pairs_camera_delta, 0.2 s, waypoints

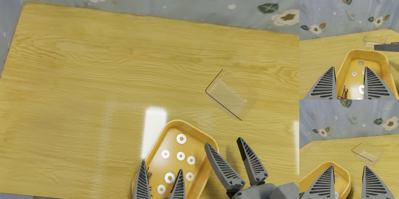R 189 115 553, -27 -68 68, 95 -8 30, 85. L 28 173 534, 11 -66 75, 96 26 8, 85. Camera 655, 6 -28 -96

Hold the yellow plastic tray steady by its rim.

R: position x=-10 y=+6 z=+27 rotation rx=-3.8 ry=-0.8 rz=-1.5 grip=-8 | L: position x=-3 y=+7 z=+8 rotation rx=-1.3 ry=-1.4 rz=-1.1 grip=-9
